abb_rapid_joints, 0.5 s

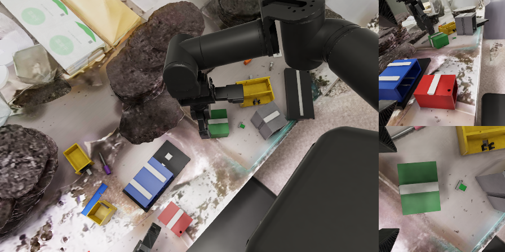R joints -63 -27 87 -71 89 -82 22, 344 -193 63, -17 -14 -98, -70 71 2, 108. L joints -92 73 -158 -119 -61 8 20, 229 154 146, 27 -79 -56, 0 58 -82, 108. Camera 178 68 946, 22 -23 -95, -72 -69 0
T_ROB_R: MoveAbsJ [-63.4,-27.1,86.5,-70.9,89.4,-82.4,21.8], vmax, fine, tool0;
T_ROB_R: g_MoveTo 108.0;
T_ROB_L: MoveAbsJ [-91.7,72.8,-158.2,-119.4,-61.1,8.3,19.9], vmax, fine, tool0;
T_ROB_L: g_MoveTo 108.0;

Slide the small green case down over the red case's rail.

T_ROB_R: MoveAbsJ [-69.4,-23.0,99.1,-68.8,91.0,-78.9,13.8], vmax, fine, tool0;
T_ROB_R: g_MoveTo 107.8;
T_ROB_L: g_MoveTo 107.7;
